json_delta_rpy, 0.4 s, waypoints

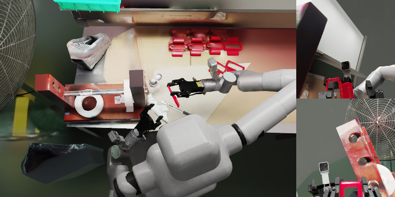R 269 -79 287, 23 93 28, 91 -11 -39, 39. L 211 26 281, 30 -75 59, -94 -13 31, 59. Camera 49 130 1379, 20 -9 -98, -41 -91 0

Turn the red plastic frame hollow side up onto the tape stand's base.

{"right": {"position": {"x": -12.6, "y": 8.5, "z": 26.0}, "rotation": {"roll": 6.6, "pitch": -2.2, "yaw": 1.6}, "grip": 0.47}, "left": {"position": {"x": 0.1, "y": -5.3, "z": 4.1}, "rotation": {"roll": -1.1, "pitch": -0.4, "yaw": -0.7}, "grip": 0.83}}
